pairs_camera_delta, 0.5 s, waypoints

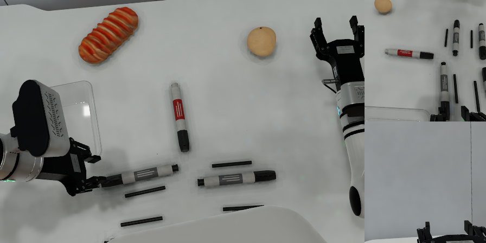R 287 -180 770, -7 -93 36, 100 -6 3, 62. L -146 80 693, 46 19 87, 31 88 -36, 33. Camera 774, 0 -37 -93

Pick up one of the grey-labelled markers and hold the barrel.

L: position x=+22 y=+7 z=+28 rotation rx=+0.1 ry=+2.8 rz=+4.7 grip=-1
